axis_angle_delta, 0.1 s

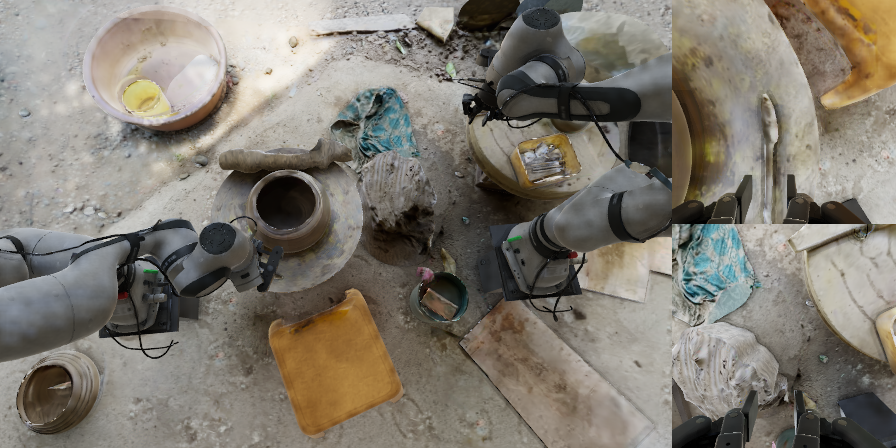R 330 -442 529, 0 0 -100, -30 -95 0, 35. L -11 231 395, 1 1 -100, -90 43 -1, 33. Camera -230 -1 1448, 30 -1 -95, -9 -100 -2

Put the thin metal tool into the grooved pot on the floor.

right position: 0.0 0.0 0.0; gripper: 3.4
left position: -0.1 -0.3 -1.6; rotation: -0.94 0.34 -0.11 0.3; gripper: 3.2
